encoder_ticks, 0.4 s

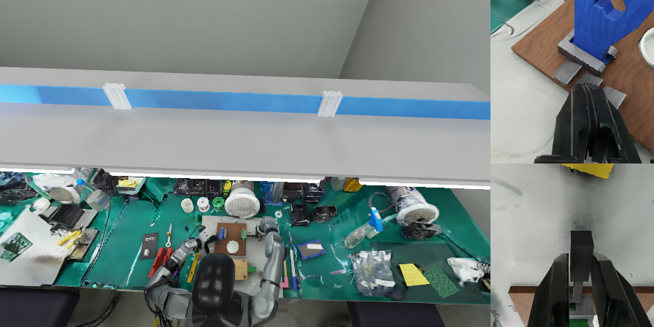R joints -103 -32 141 51 -107 8 -52, 348 -131 27, -1 18 -98, -100 -5 0, 14. L joints -31 51 -29 -1 -36 24 -26, 319 97 25, 52 -64 -56, -78 -62 0, 0. Camera -48 -66 1090, 64 3 -76, 7 -100 2
881,1682,3651,2631,829,2143,1457,14,1697,2628,1716,2036,1640,2321,1750,0

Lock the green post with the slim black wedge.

878,1684,3650,2642,829,2144,1454,0,1691,2628,1711,2035,1635,2340,1749,0
